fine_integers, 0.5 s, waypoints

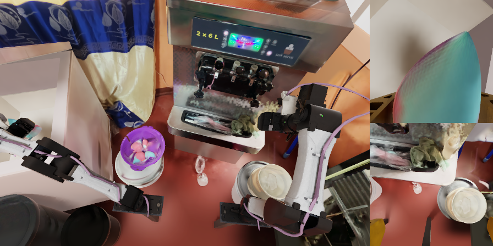R 272 -277 314, 49 -1 -87, -1 -100 1, 94. L 224 755 171, 68 29 -67, 65 -64 39, 64. Camera -118 39 890, 53 3 -85, 9 -100 2
27193,-27725,31353,30291,-152,7880,9440,22424,75472,17113,24964,12929,12441,6441

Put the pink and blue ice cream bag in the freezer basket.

27188,-27727,31358,30290,-155,7882,9440,29213,79425,7338,24971,13159,12625,2364
